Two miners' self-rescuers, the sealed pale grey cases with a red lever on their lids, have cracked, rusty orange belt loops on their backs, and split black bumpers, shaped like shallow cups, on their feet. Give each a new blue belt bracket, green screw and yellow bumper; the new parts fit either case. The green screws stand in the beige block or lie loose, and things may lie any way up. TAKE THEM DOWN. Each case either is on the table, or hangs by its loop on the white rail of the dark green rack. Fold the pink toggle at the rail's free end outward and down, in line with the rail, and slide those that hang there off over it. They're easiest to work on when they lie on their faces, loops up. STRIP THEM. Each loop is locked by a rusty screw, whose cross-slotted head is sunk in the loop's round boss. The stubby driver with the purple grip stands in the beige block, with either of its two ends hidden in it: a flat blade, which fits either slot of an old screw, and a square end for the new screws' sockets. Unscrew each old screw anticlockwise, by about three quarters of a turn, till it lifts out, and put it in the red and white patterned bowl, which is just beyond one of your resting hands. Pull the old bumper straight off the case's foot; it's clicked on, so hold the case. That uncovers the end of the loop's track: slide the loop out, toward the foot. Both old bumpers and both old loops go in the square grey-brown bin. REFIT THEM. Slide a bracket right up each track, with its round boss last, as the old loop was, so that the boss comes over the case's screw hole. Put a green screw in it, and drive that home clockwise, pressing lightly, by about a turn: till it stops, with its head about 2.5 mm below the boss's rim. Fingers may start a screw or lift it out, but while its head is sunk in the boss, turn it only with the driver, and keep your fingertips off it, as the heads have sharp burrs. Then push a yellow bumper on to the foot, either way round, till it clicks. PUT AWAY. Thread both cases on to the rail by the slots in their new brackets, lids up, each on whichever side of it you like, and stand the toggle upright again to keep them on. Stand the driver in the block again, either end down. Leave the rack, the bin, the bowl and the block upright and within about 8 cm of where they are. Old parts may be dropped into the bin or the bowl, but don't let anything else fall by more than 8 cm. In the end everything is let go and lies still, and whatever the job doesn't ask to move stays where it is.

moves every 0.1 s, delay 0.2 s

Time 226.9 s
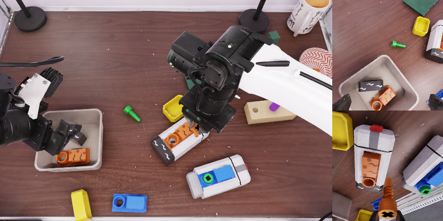C565 R522639309489599490576502436021 L443628307540576551583493445093

R574497556517491498490
R573496555517491497490
R574495555516491495490
R575495555516491493490
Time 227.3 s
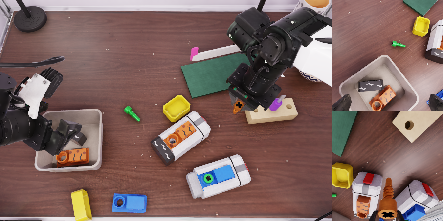C565 R548641325491600499577507436021 L443628307540576551583493445093

R576495554514492491490
R577496553513492490490
R577498553510493489490
R577499556509493488490
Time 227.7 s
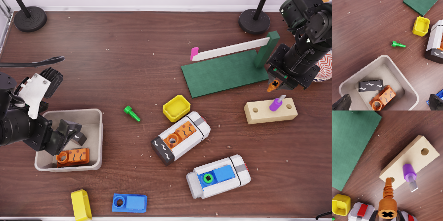C565 R573641340496600509578509438021 L443628307540576551583493445093

R576500560509494487490
R576499559508495486490
R567501557509496487490
R559504554509498488490
